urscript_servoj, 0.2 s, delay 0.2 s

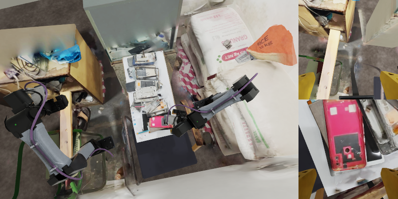R joints 103 83 49 -38 15 39, -25 -103 73, 19 35 -92, 88 -48 0, 93. L joints 12 77 96 -83 6 11, 273 438 302, 45 -1 -89, -2 -100 0, 93. Camera -12 50 1029, 18 -7 -98, -36 -93 0
servoj([1.8038, 1.4424, 0.8503, -0.6670, 0.2698, 0.6831]) # right
rq_move(1) # right
servoj([0.2058, 1.3405, 1.6838, -1.4542, 0.1025, 0.1982]) # left
rq_move(0) # left

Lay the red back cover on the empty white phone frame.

servoj([1.8226, 1.4121, 0.7803, -0.5569, 0.3070, 0.6350]) # right
rq_move(0) # right
